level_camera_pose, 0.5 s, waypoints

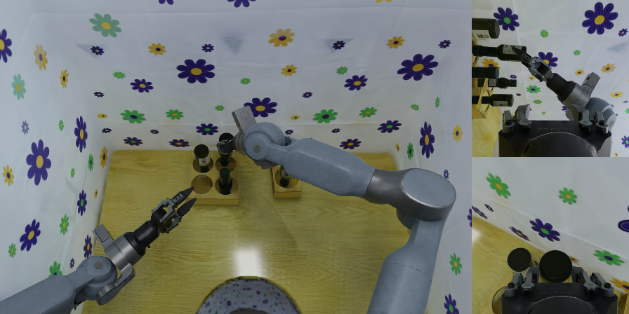R -43 996 617, -34 81 49, 87 7 49, 46. L -123 902 403, 72 0 70, 0 -100 0, 65. Camera 1182, -1 87 50, 100 1 0
R489749404466581549587507549046 L469725351572500570500400500065

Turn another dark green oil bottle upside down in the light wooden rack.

R487758404471582549586501550002 L469725351572500570500400500066
